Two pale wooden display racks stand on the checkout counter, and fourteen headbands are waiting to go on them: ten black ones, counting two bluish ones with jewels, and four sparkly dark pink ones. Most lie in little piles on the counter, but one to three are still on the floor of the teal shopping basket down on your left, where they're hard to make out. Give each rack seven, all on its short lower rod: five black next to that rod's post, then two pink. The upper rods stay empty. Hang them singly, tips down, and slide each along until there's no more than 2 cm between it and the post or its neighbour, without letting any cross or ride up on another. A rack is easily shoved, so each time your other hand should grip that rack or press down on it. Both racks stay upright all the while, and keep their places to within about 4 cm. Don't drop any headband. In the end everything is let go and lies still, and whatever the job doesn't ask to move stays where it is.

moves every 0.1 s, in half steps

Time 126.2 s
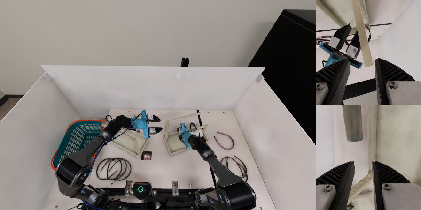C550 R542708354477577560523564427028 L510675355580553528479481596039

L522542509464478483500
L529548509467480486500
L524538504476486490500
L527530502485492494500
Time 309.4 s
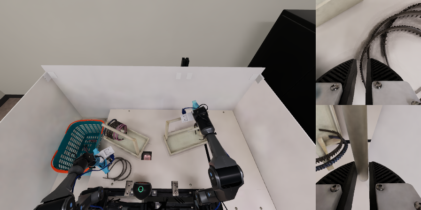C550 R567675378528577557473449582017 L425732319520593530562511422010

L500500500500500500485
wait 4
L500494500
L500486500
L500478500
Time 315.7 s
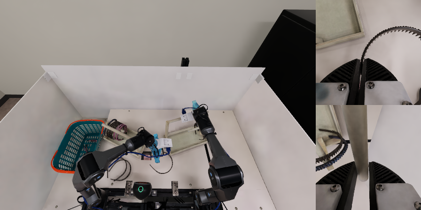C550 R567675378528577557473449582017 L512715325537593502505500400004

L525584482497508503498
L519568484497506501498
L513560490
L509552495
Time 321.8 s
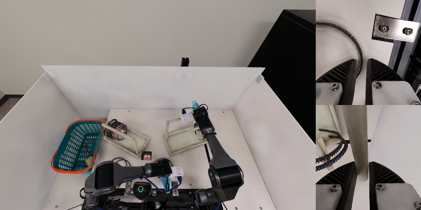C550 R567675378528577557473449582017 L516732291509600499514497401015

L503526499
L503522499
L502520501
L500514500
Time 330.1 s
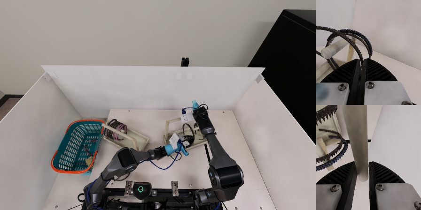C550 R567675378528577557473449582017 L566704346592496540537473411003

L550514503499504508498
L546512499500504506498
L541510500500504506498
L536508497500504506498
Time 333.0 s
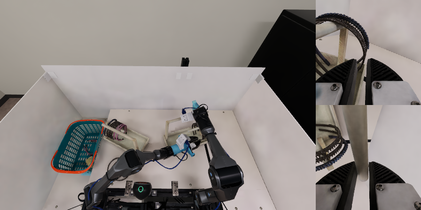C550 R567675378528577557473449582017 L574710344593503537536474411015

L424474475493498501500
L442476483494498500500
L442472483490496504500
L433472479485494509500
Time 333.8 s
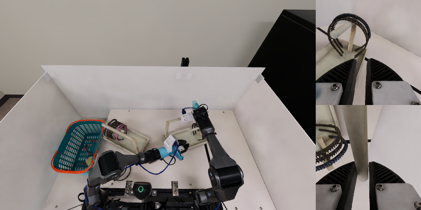C550 R567675378528577557473449582017 L550702335589521539545468416015

L441488480482492512500
L443490477482492512500
L434490471481492516500
L422488464478490517500
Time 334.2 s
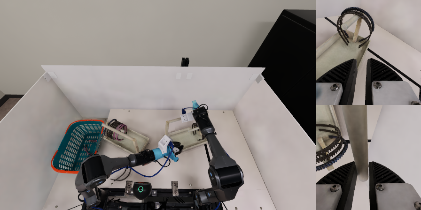C550 R567675378528577557473449582017 L540699331585533540551465421015

L416486463478488517500
L416488462478488517500
L421492466479488515500
L422494464479488515500
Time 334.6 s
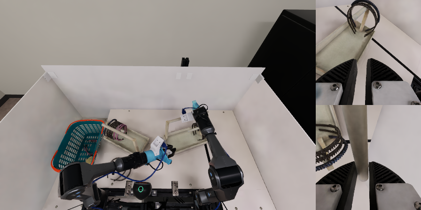C550 R567675378528577557473449582017 L527696325580544541558463427015

L419496460479490515500
L423498460479490513500
L422500459479490513500
L419502460479490515500
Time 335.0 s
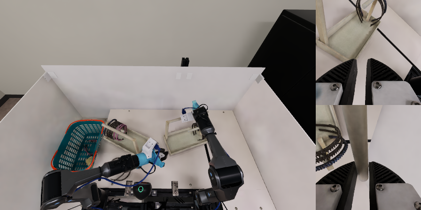C550 R567675378528577557473449582017 L515693318574554541564462433015

L421504461479490515500
L419506467479490515500
L415506470481488516500
L410506472481488516500
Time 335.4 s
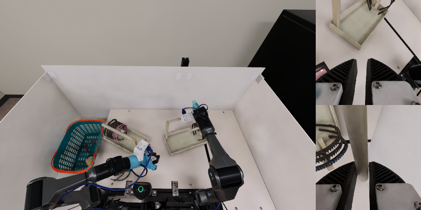C550 R567675378528577557473449582017 L502692313567564538570462440015

L436508482485490511500
L434512488487490512500
L425514487484490513500
L410514483482488517500
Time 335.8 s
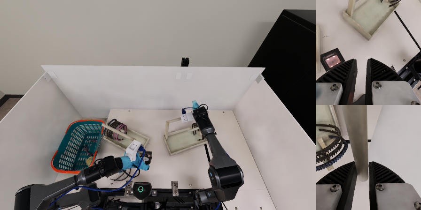C550 R567675378528577557473449582017 L491692311560571537576463447015

L431512485486490514500
L433520485486490514500
L425524489483490515500
L414528489482488518500
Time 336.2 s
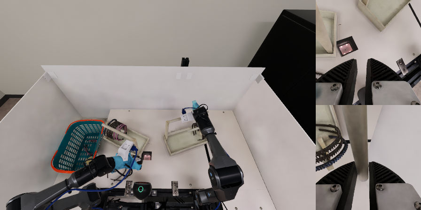C550 R567675378528577557473449582017 L479694310552578535582466454015

L434524488483492515500
L438532488483492515500
L434542488480490518500
L423548488476490521500
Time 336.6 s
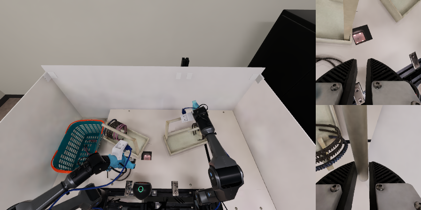C550 R567675378528577557473449582017 L468698309542585531587471461015

L426560485474490522500
L435568484471492523500
L452564485475494520500
L466566484474498522500
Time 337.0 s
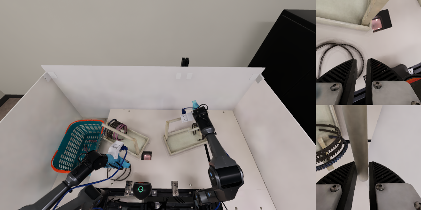C550 R567675378528577557473449582017 L458706308531592523592477468015

L473570482472498521500
L476568484475498520500
L481550488481498514500
L486542488487500512500
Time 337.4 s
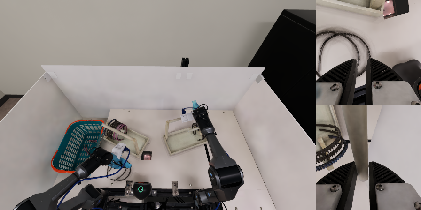C550 R567675378528577557473449582017 L455715306522597510594482471015

L491536490489500511500
L491538490489500511500
L495534491490500509500
L495530491493500508500
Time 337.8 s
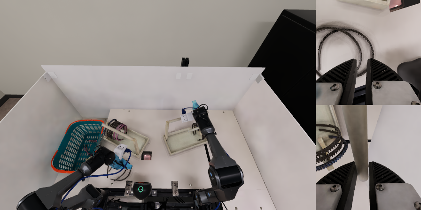C550 R567675378528577557473449582017 L454719304517598505594485470015

L497528492493498508500
L497528492493498508500
L495528491493498508500
L495524491493498506500
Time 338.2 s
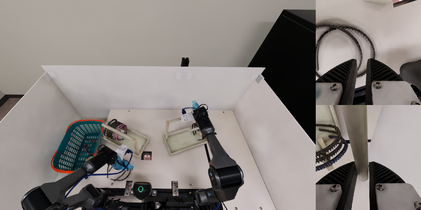C550 R567675378528577557473449582017 L454722304514599502594487470015

L496518494
L497512497
L497510497
L497510497
L497510497
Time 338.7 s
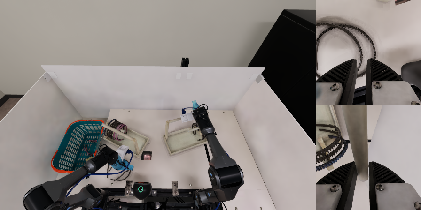C550 R567675378528577557473449582017 L454723303513599501595488470015

L497508497
L498504499
L498502499
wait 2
L501518503498502499500
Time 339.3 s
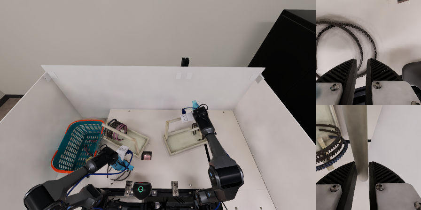C550 R567675378528577557473449582017 L454724303512599500595488471015

L505536504497504497500
L505538504
L506530502
L506520502
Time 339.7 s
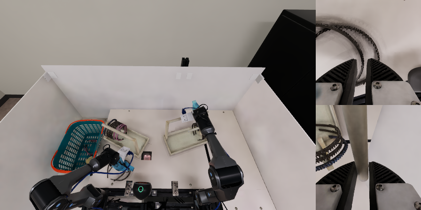C550 R567675378528577557473449582017 L454730303512599499594488469015

L504514500
L504512500
L504510500
L503508499
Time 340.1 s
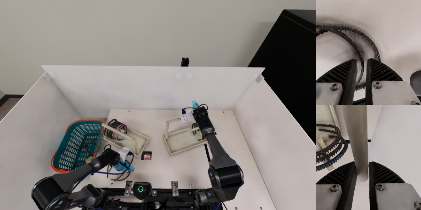C550 R567675378528577557473449582017 L454732304513599499594488469015

L503506499
L503504499
L503502497
L503500497
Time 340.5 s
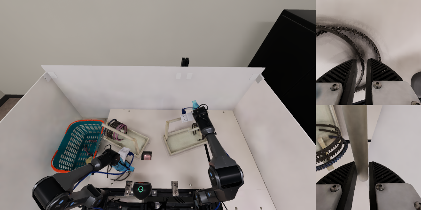C550 R567675378528577557473449582017 L454733304513599500594488469015

hold
L504500500
L503500499
hold
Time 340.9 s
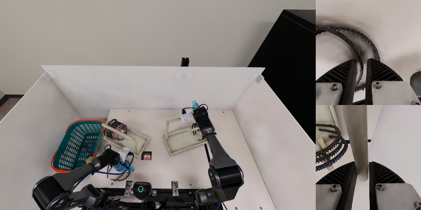C550 R567675378528577557473449582017 L454733303513599499594487469015

hold
L500500500500500500486
L500500500500500500486
hold
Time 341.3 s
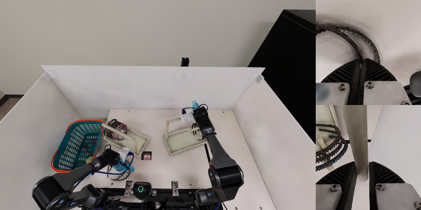C550 R567675378528577557473449582017 L454733303514599499594487469002

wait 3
L500492500
L500486500
L500478500
L501468503
L501460503
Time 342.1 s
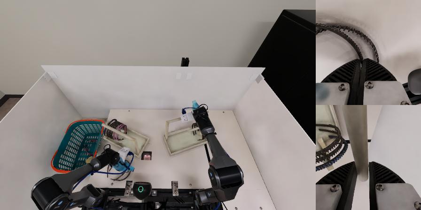C550 R567675378528577557473449582017 L454731303514599499594486469002

L501456503
L498448504
L497444503
L497458503
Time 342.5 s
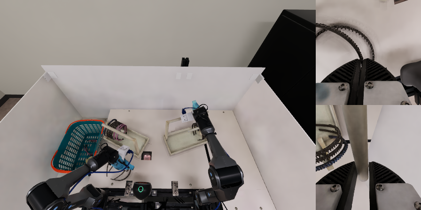C550 R567675378528577557473449582017 L455724303515599498594485469002

L495474502
L495486502
L497488503
L497488503
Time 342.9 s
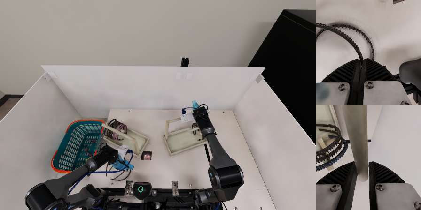C550 R567675378528577557473449582017 L455723303515599498594486470002

L497488503
L497490503
L498494504
hold
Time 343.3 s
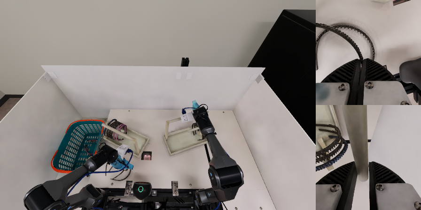C550 R567675378528577557473449582017 L454722304514599499594486469002

hold
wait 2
L506472502507500494499
L509444506514500486499
L516422504521500480499
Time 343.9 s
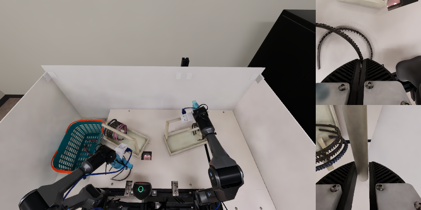C550 R567675378528577557473449582017 L455716305518598505594484468002

L522414500524502478499
L532402491526504474499
L542394487527508472499
L553384481527512470499
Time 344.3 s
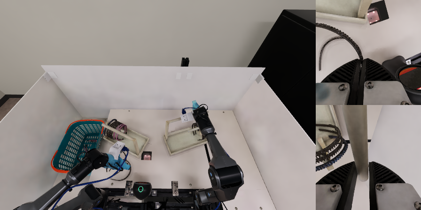C550 R567675378528577557473449582017 L460700304532593519590476462002

L558380474528514468499
L562380469527516470499
L564382470527518472499
L574388472525518471499
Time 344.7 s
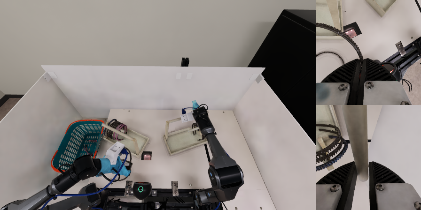C550 R567675378528577557473449582017 L471680299550582528580469449002

L584394474523520470499
L587416482519518473499
L592434492519516475499
L592450497518516477499
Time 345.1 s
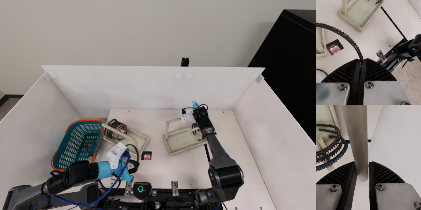C550 R567675378528577557473449582017 L483666295564570531570464438002

L569470500512512486499
L573482506514510486499
L584488511515512485499
L596490513518512482499
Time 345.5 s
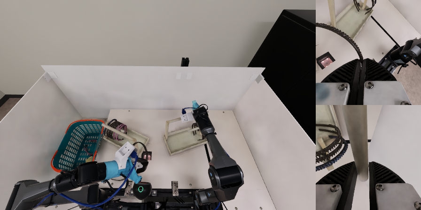C550 R567675378528577557473449582017 L493663296570563532564464432002

L598502519518512482499
L598518525519512484499
L594526530521512485499
L567518521515510489499
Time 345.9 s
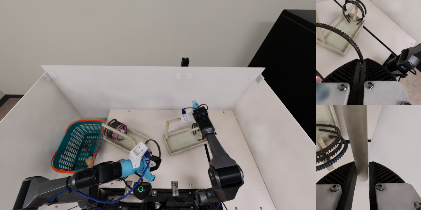C550 R567675378528577557473449582017 L508666300576555533557466425002

L563522526515508489499
L567528532516508487499
L576534537519510486499
L578538543521510487499
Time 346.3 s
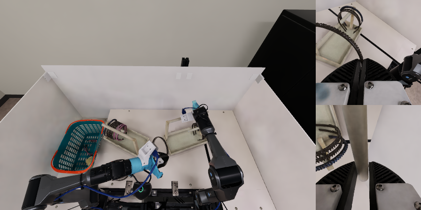C550 R567675378528577557473449582017 L518671305581548535553469421002

L577538544521510485499
L570534541518508483499
L568534541518508483499
L567536542519510484499
